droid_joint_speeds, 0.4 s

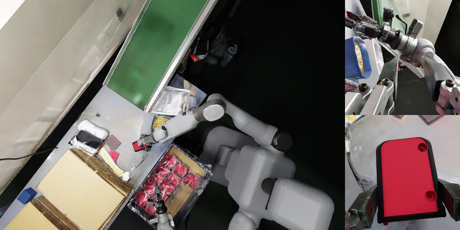R joints -142 -81 80 67 126 -20 5, 661 115 93, 40 46 -79, 66 -75 -10, 72. L joints 16 -8 48 -93 -135 27 51, 478 258 257, 55 -83 8, -18 -3 98, 30. Camera 499 -93 1322, 3 -6 -100, -93 -37 0

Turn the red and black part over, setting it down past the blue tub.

[-0.19, -0.09, 0.09, -0.21, -0.19, -0.10, 0.04, 0.65, 0.00, 0.04, 0.00, 0.00, 0.01, 0.02, 0.03, 0.66]
